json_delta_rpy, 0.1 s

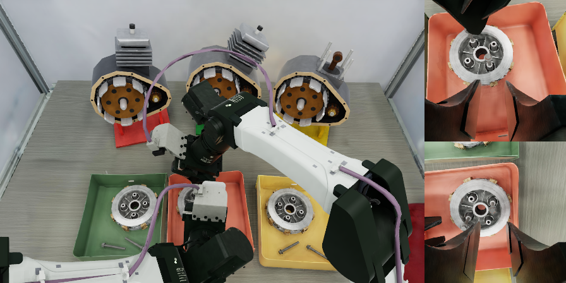R 354 36 109, 2 49 -87, 100 -1 2, 32. L 264 15 83, 90 -4 -44, -6 -100 -2, 31. Camera 4 0 709, 60 1 -80, 2 -100 0

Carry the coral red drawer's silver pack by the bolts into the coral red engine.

{"right": {"position": {"x": -0.3, "y": 0.7, "z": -2.9}, "rotation": {"roll": 0.0, "pitch": -0.1, "yaw": 0.2}, "grip": 0.35}, "left": {"position": {"x": 1.8, "y": -0.1, "z": -1.3}, "rotation": {"roll": -0.1, "pitch": 0.0, "yaw": 0.2}, "grip": 0.34}}
